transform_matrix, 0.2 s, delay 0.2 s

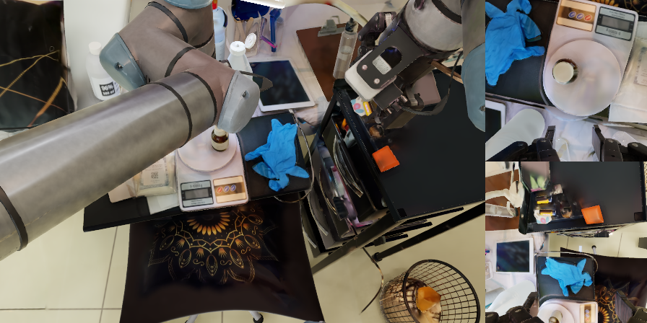R 401 -237 360, 25 5 -97, -97 -7 -25, 87. L 574 22 169, 18 -2 -98, -28 96 -7, 46. Camera 73 -1 752, 49 -8 -87, -9 -100 4
right matrix: 0.076 -0.965 0.251 0.401 -0.997 -0.066 0.048 -0.237 -0.030 -0.254 -0.967 0.360; gripper: 0.087
left matrix: -0.942 -0.284 0.179 0.574 -0.292 0.956 -0.024 0.022 -0.164 -0.075 -0.984 0.169; gripper: 0.046

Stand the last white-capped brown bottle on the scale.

right matrix: 0.076 -0.965 0.251 0.400 -0.997 -0.066 0.048 -0.237 -0.030 -0.253 -0.967 0.360; gripper: 0.088
left matrix: -0.941 0.102 0.322 0.678 0.084 0.994 -0.071 0.098 -0.327 -0.039 -0.944 0.133
